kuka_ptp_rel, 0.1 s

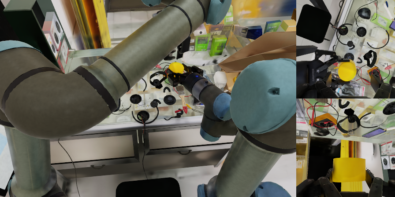R joints 84 -77 144 -230 -65 -7, 532 -116 244, 90 33 -28, -34 94 0, 67. L joints 42 -67 60 -83 -91 23, 533 -95 342, -1 0 -100, 94 34 -1, 80. Camera -57 61 831, 60 -6 -80, -9 -100 0

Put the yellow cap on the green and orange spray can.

R: GRIP(27.1)
L: PTP_REL {A1 -0.02, A2 0.15, A3 0.89, A4 -0.94, A5 -0.17, A6 -0.06}
L: GRIP(80.4)
